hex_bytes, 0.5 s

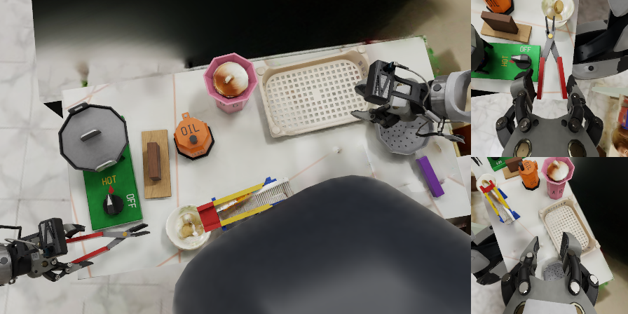R 240 801 282, -73 67 18, 24 0 97, 43. L -319 922 6, 73 65 21, 29 -2 -96, 61. Camera 1011, 0 98 21, 100 0 0

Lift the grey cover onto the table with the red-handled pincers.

800800800800800800A2B9B162C5457E36257F086A
